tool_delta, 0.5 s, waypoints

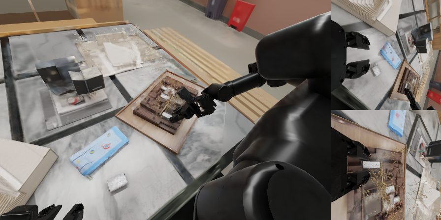R 130 673 535, -53 80 29, 48 -1 88, 41. L -232 580 60, -5 74 67, 100 0 7, 40. Camera 732, 10 75 65, 99 -13 0

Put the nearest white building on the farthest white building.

R497499504500500500459 L500500500500500500501
